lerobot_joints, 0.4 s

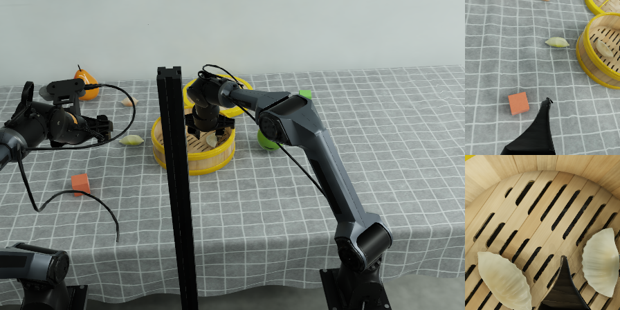R joints 37 135 -112 -21 58 56, 461 -25 41, 39 -9 -92, -20 -98 1, 45. L joints -17 52 -41 4 37 -19, 267 231 205, 68 -16 -72, -8 -99 15, 71. Camera -612 -3 862, 77 -6 -64, -8 -100 0
{"right_j1.pos": 36.8, "right_j2.pos": 134.8, "right_j3.pos": -111.6, "right_j4.pos": -21.1, "right_j5.pos": 58.0, "right_j6.pos": 56.5, "right_grip.pos": 45, "left_j1.pos": -16.8, "left_j2.pos": 52.2, "left_j3.pos": -41.1, "left_j4.pos": 4.4, "left_j5.pos": 36.9, "left_j6.pos": -19.3, "left_grip.pos": 71}

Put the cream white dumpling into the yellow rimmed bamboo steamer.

{"right_j1.pos": 36.9, "right_j2.pos": 131.2, "right_j3.pos": -113.6, "right_j4.pos": -20.0, "right_j5.pos": 61.2, "right_j6.pos": 53.1, "right_grip.pos": 46, "left_j1.pos": -21.0, "left_j2.pos": 72.8, "left_j3.pos": -57.8, "left_j4.pos": 8.7, "left_j5.pos": 42.3, "left_j6.pos": -25.9, "left_grip.pos": 64}
